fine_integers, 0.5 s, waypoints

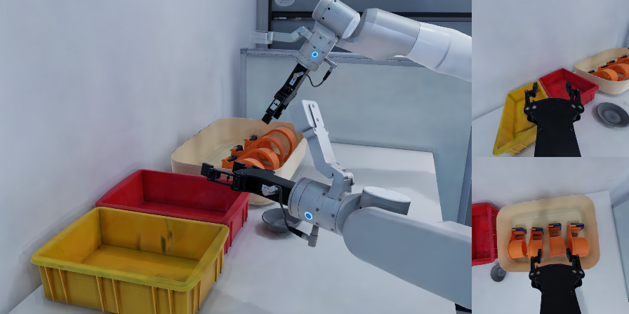R 621 -281 142, 50 5 -86, -6 -99 -9, 65. L 588 129 163, 93 -37 4, -35 -90 -25, 70. Camera 339 814 453, 30 -89 -35, -95 -32 0
62101,-28083,14202,-29654,1173,-7914,6454,58804,12918,16287,20187,-6519,21940,7020

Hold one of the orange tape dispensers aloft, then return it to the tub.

60333,-36663,15462,-29666,1411,-7943,6386,58804,12918,16287,20187,-6519,21940,7020
